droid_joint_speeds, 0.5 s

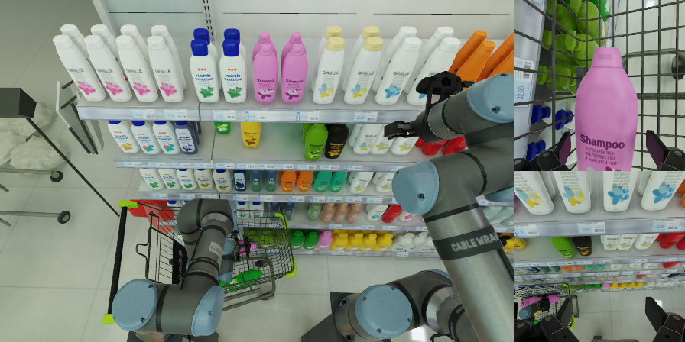R joints -72 -53 -112 -77 81 17, 376 -369 422, 49 -1 -87, -3 -100 0, 88. L joints -91 -210 -76 33 83 80, 437 128 -642, 30 -13 -95, -95 -15 -28, 87. Camera -124 -7 1001, 55 2 -83, 3 -100 -1

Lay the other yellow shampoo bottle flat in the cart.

[0.00, 0.00, 0.00, 0.00, 0.00, 0.00, 0.00, 0.01, 0.38, -0.56, 0.16, -0.05, -0.11, 0.00]
